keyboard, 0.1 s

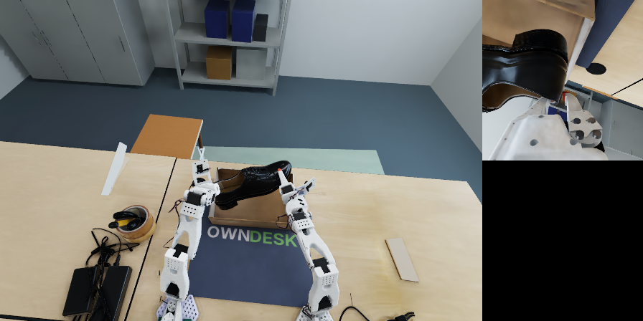R 151 623 438, -19 13 97, 30 95 -7, 39. L -76 622 388, 17 75 64, -95 29 -9, 13. Camera 766, 2 78 63, 100 -3 0

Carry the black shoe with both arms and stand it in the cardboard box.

R> f1 x39 L> f1 x13
